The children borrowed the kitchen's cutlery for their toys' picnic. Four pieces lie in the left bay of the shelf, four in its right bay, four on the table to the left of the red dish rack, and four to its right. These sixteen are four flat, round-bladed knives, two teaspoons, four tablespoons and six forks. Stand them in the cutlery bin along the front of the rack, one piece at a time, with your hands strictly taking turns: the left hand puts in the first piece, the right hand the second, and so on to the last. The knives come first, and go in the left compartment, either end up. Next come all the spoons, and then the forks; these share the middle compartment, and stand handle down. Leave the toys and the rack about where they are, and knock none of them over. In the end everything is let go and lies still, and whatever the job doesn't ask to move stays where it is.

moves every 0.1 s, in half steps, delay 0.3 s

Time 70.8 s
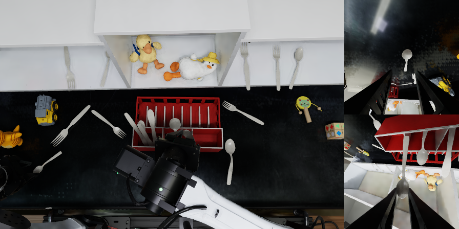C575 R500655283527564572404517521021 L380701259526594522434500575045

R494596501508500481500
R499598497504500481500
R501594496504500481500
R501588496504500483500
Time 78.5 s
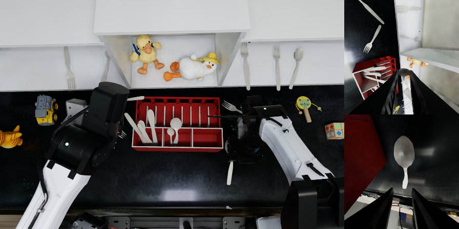C575 R545701268481592467598516488034 L461648301487573567513434574023

L609496444507590575500
L601512445506592584500
L588540456508588595500
L585562468511584604500
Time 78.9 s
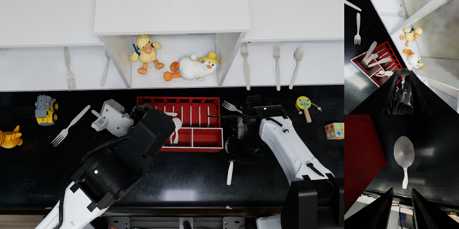C575 R545701268481592467598516488034 L484642291504567574555437555023

L571586495517564609500
L555602516522548610500
L529616525520528591500
L511614522517516570500
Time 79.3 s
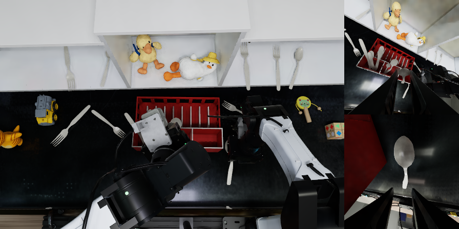C575 R545701268481592467598516488034 L500646283510565575593467517023

L498606513512506547500
L494602505507502532500
L494600501503500524500
L495602497500500522500
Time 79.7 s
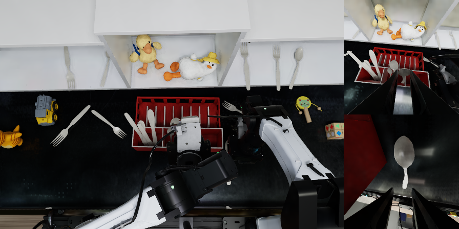C575 R545701268481592467598516488034 L506661286499560580600497504023

L495598497499500519500
L493596495500500517500
L491574496500500517500
L488554497499500516500
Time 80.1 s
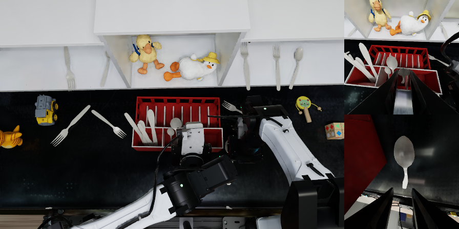C575 R545701268481592467598516488034 L508673286497558581600500503023

L488538499500498514500
L487534501501498513500
L487534501501498513500
L488534499501498513500
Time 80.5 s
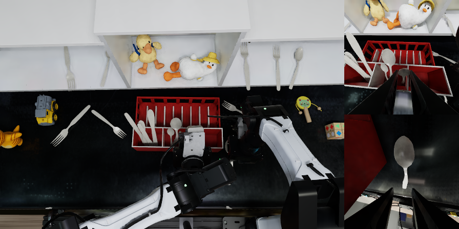C575 R545701268481592467598516488034 L508678285497558581600502503023

L488528499499500512500
L493516500500500507500
L497504501
hold
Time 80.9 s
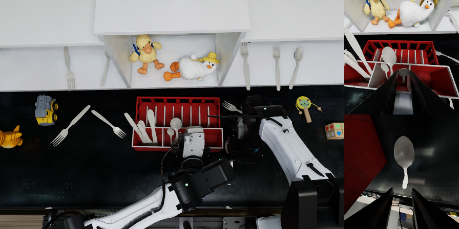C575 R545701268481592467598516488034 L507681285494558581600506503023

hold
hold
hold
R500504517510500500500 L500502500500500500516
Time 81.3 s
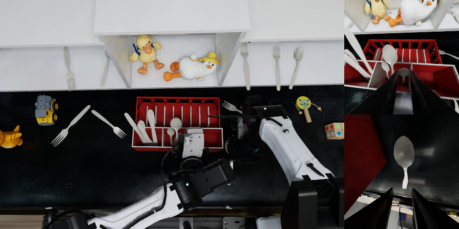C575 R545701268481592467598516488034 L507682285493558581600507504023

R501510537520502499500 L500502500500500500516
R502512526516502499500 L501480484500500500509
R502512504 L502460470
R501522484 L497416466500498493500
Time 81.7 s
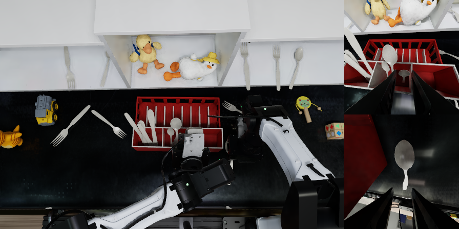C575 R545702271480594473598518490034 L507682285493558581600507503038

R501532481 L499368477505496479500
R500536476 L466338521509488470500
R500536476 L435338555510482468500
R498532482 L398372585505476472495
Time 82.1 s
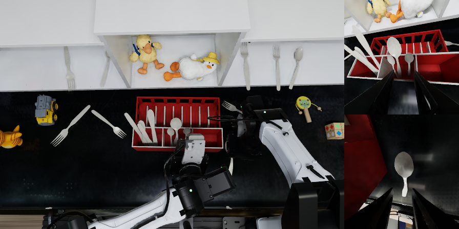C575 R545706271480595476598517490034 L504678279488561579598518501038

R497526486 L381404595499476480495
R496518492 L377440595492478483500
R497514493 L381460595490482479500
R497512493 L382484591488486475500
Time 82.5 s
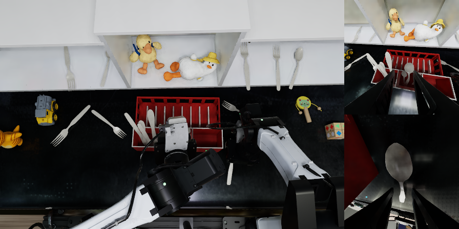C575 R546711268480595476598517489034 L488659291483559579598506516034

R497512493 L383500585485492473500
R497512493496500499495 L389520577482502473500
R497512493496500499495 L395540576479510474500
R497512493496500499491 L412570575475534483500
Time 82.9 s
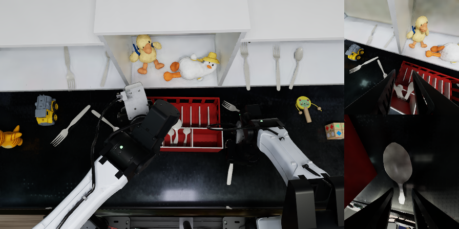C575 R546711268480595477598517489034 L464659308474565572594500534034

R495510494497498501491 L428598577471556492500
R493510493496498502491 L452600574474580502500
R493508493496498502491 L470594572481594506500
R493508493495500504491 L492562565491592506500
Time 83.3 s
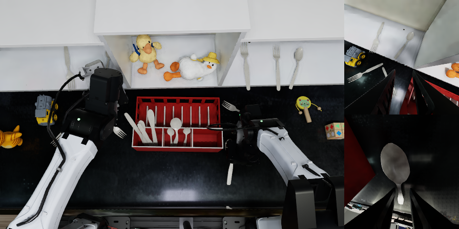C575 R546711268482596477598515488022 L442668322481573566594496532034

R493508493495500504493 L504528561503584502500
R491492499495500504494 L517482550513560499500
R489478505495498504495 L518460537516538494500
R493462517496498502495 L517458524515522493500
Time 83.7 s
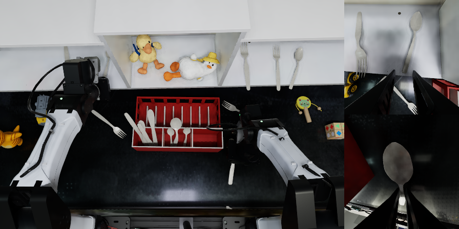C575 R547712268483596477598515488010 L434687331500582558600502496034

R494448537502500504495 L512462521512514494500
R494450544505500503506 L508464520510508492500
R493456539505498503500 L506464519510506492500
R495470528 L503472514507504493500
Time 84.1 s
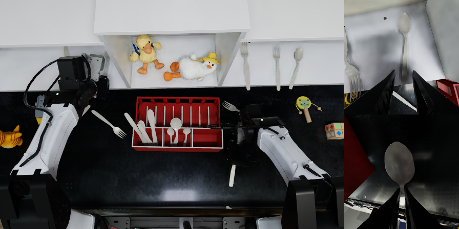C575 R546708268482595473598515488009 L436686333508580559598503482034

R494482523505498503500 L503486507503502495500
R496488517 L502492504
R495488514 L502496501
R495488514
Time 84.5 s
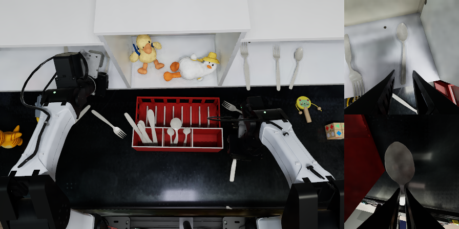C575 R546704271482595474598515488010 L436682335512577562598501480034

R495488514
R495490514
R496494509
R498498503
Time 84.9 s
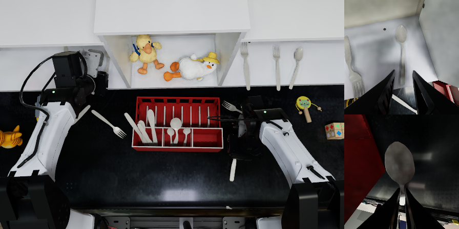C575 R546703271482595475598515488010 L437682336513577562598501479034

hold
hold
hold
R504470508512506479500
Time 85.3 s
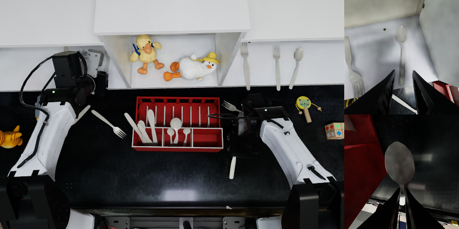C575 R545702273481595476598517489010 L437682336513577562598501479034

R507438515524510458500
R495394528551510447500
R483364542573506443500
R455356542585496457500
R431362540589486469500
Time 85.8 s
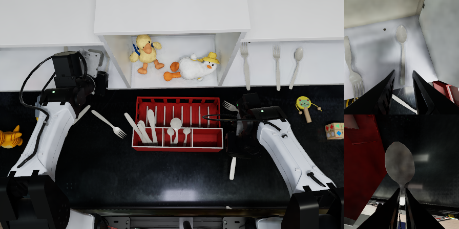C575 R544695273493598483599506491010 L437682336513577562598501479034

R412372532587480482500
R400374533588480495500
R387384534588488507500
R380394534586496516500
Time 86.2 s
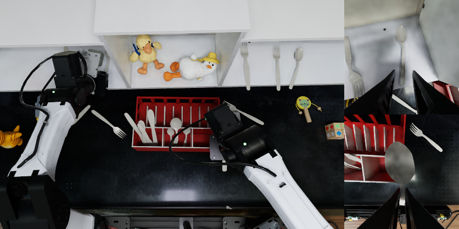C575 R529674277506596527599492507010 L437682336513577562598501479034

R399448545572516518500
R424498554558534518500
R467552545536538510500
R497582525519534501500
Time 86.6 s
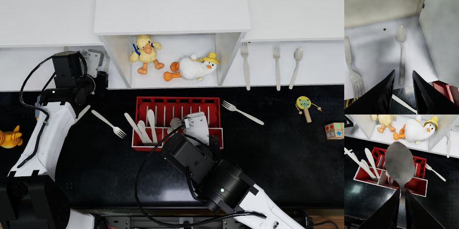C575 R503658282489575565598499519010 L437682336513577562598501479034

R516578509511524498500
R514570500510518500500
R516574494507512497500
R514580490505510496500
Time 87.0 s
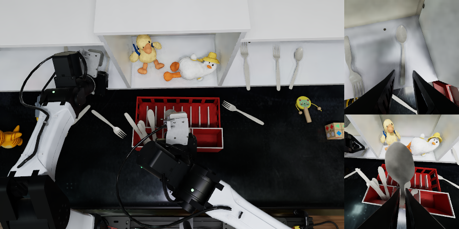C575 R496667288494565575600503506010 L437682336513577562598500480034

R516578491503508495500
R514576490503508495500
R516552491505508496500
R517530492505508496500
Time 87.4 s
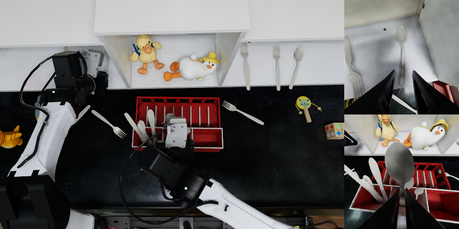C575 R495679288494564576600504504010 L437682336513577562598500480033

R518512495507508497500
R516506499507508497500
R517506497507508497500
R517508497507508497500
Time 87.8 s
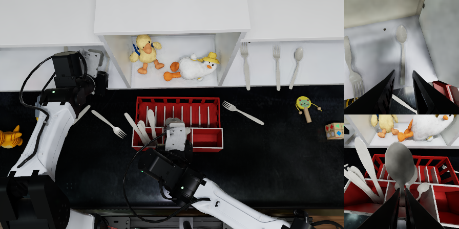C575 R495684287495565576600503504010 L437682336513577562598500480033

R514506497504506498500
R508502498
R504500501
hold
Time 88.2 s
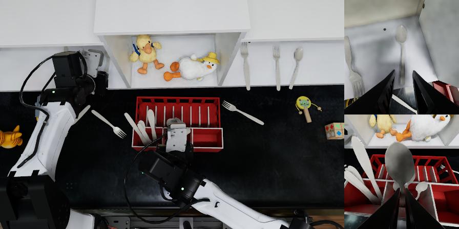C575 R497685287498563577600502502010 L437682336513577562598500480033

hold
hold
hold
R498500499500500500532 L502512511
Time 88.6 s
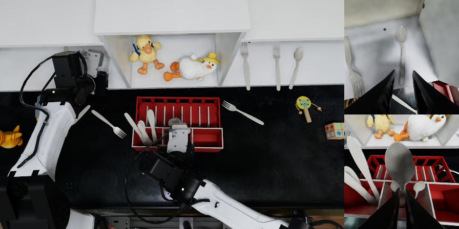C575 R498685287499563578600501501010 L437682336513577562598500480033

R498500499500500500532 L501526523
R500480486500500500517 L503536531
R499462473 L505548532
R497438466 L504546522
R489412473506502512500 L503538517
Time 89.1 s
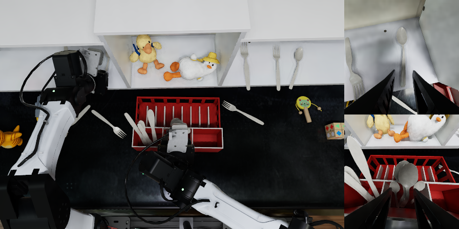C575 R498685286500563577600500501040 L436683338513576563598501480033

R491388484512504521500 L504530512
R501380491513506523500 L504528508
R540380523512516518495 L505526503
R573384553510526514495 L503526502
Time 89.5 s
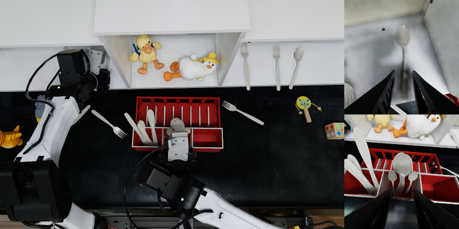C575 R500679279501565576600495502041 L436687341512576563598501480033

R608416584505534503493 L504524501
R625444598498536496500 L504524501
R632478598486530488500 L504524501497500501495
R630496594480524486500 L504524501497500501495
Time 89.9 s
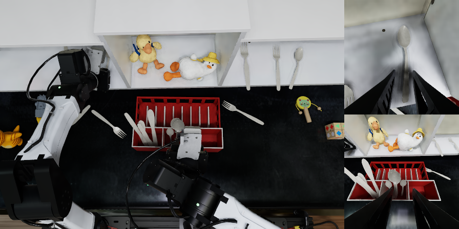C575 R511665285508562578599501489034 L436687341512576564598501480033

R627512590476516489500 L504522498496500499491
R626522589475512495500 L505518496496500499491
R624520588477506501500 L506514495497502498491
R624520588479502505500 L506514495496502499491
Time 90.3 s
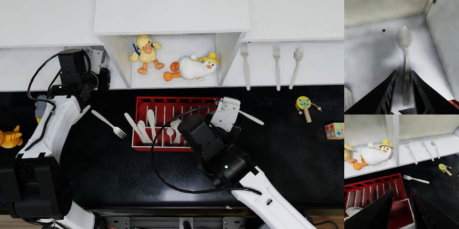C575 R536666300531567568594492466032 L436688342512576564598501481026

R625520583484496509500 L506514495496502499491
R626520582489492512500 L505514493496502499493
R628518583494486515500 L505498489496502499495
R628516585498482518500 L503484485496502499495
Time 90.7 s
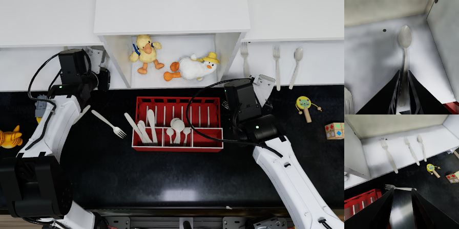C575 R561672314538574555589488455032 L436688342511576564598501481012

R616514585501476516500 L501472474498502499495
R602512585506472516500 L499456466498502499506
R572506576508470513500 L497450462
R552502569509470511500 L496444463
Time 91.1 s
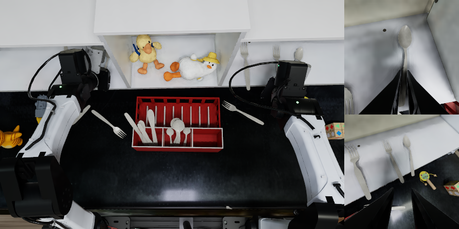C575 R587678325534578552588493453032 L436688342511577563598501481011

R521492551507474507500 L496446478510500500500
R507484536508480506500 L496448488512500501500
R499476526508486503500 L495448497512500501500
R501476523509490501500 L496448499513500499500
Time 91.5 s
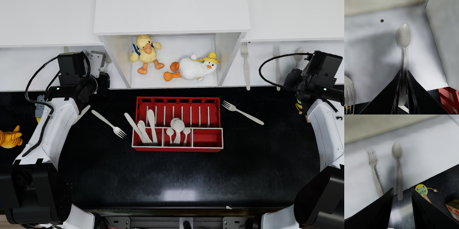C575 R598683333526580555592497460032 L436688336512580559598500481012

R504476519509492501500 L496448499513500499500
R505480518506494502500 L496448499513500499500
R505484513506494502500 L496452499512500501500
R504490508 L497468501507502500500
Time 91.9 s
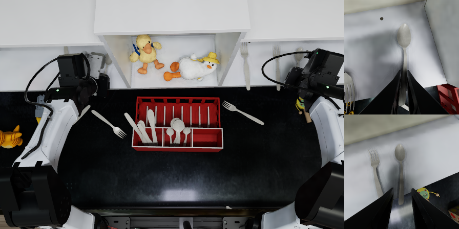C575 R597682335523579557593499464032 L436687335512580559598500481012

L497488501
hold
hold
hold
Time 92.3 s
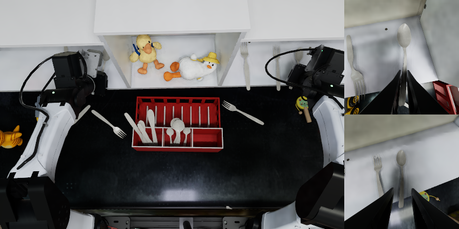C575 R598680336521578559594500466032 L436681335512577563598501481012

hold
hold
hold
hold
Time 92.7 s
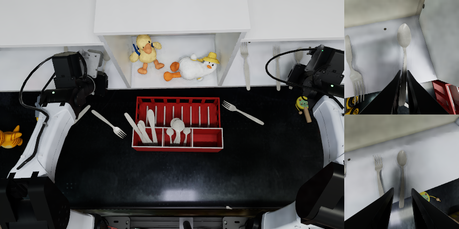C575 R598680336521578559594500467032 L437681335512577562598500480012

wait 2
L484492474501514498500
L469486447501530498500
L450480407507548497500
L451476381514564497500
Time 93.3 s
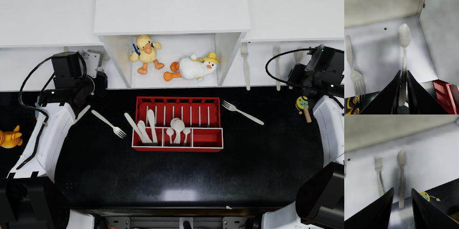C575 R598680336521578559594500467032 L436682335513577562598500479012

L456490366519566496500
L463504363524566497500
L470528363518554498500
L470542368517544500500
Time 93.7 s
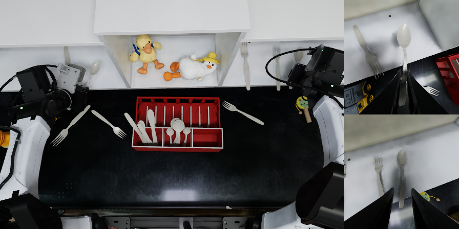C575 R598680336521578559594500467032 L421679317526577559592498461012

L471556373512532503500
L470566375508524506500
L473572380504516508500
L474576383502512511500
